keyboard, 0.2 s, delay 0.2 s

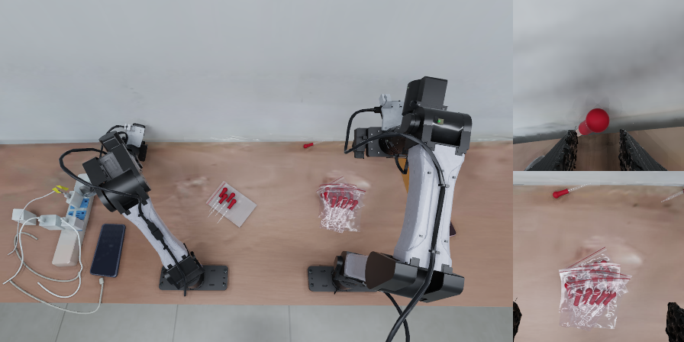R 290 557 376, -1 89 46, 100 2 0, 94. L -464 829 588, -21 51 84, 92 40 -2, 30. Camera 859, 0 88 48, 100 1 0

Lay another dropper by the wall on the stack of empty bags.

L> f2 w3
